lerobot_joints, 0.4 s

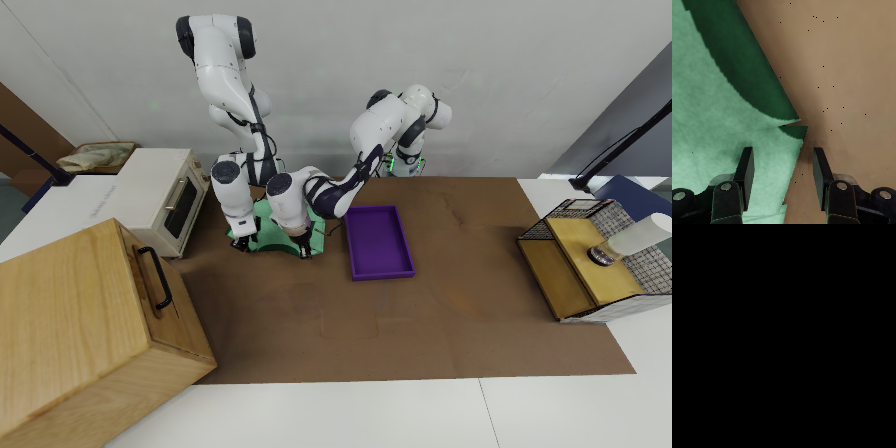R joints 24 12 -15 -126 0 138 -56, 557 -301 16, 6 -6 -100, 92 -39 7, 45. L joints -34 56 -22 -54 25 101 33, 592 -91 18, 4 16 -99, -99 -12 -6, 31. Camera 1017 -31 799, -58 4 -82, 2 100 4
{"right_j1.pos": 23.7, "right_j2.pos": 12.0, "right_j3.pos": -15.3, "right_j4.pos": -126.4, "right_j5.pos": 0.3, "right_j6.pos": 138.4, "right_j7.pos": -56.1, "right_grip.pos": 50, "left_j1.pos": -34.0, "left_j2.pos": 56.3, "left_j3.pos": -21.9, "left_j4.pos": -54.1, "left_j5.pos": 25.3, "left_j6.pos": 101.1, "left_j7.pos": 32.5, "left_grip.pos": 35}

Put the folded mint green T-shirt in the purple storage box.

{"right_j1.pos": 23.9, "right_j2.pos": 13.5, "right_j3.pos": -15.3, "right_j4.pos": -125.4, "right_j5.pos": -0.4, "right_j6.pos": 138.5, "right_j7.pos": -55.4, "right_grip.pos": 50, "left_j1.pos": -35.4, "left_j2.pos": 57.8, "left_j3.pos": -21.4, "left_j4.pos": -50.7, "left_j5.pos": 25.4, "left_j6.pos": 100.5, "left_j7.pos": 32.1, "left_grip.pos": 34}
